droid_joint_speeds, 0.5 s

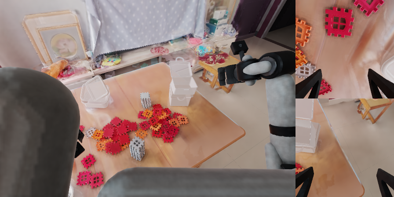R joints -3 23 10 -139 35 89 19, 546 -271 318, 73 -13 -68, 2 -98 21, 89. L joints -30 84 -59 -101 -38 -20 -42, 341 385 89, 0 -1 -100, -77 63 0, 66. Torso joints 700. Base. Camera 63 61 681, 69 1 -72, 2 -100 0

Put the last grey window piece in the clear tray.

[0.00, 0.00, 0.00, 0.00, 0.00, 0.00, 0.00, 0.01, -0.03, -0.52, 0.38, 0.54, -0.22, -0.51, -0.21, 0.24, 0.000, 0.000, 0.000, 0.000]
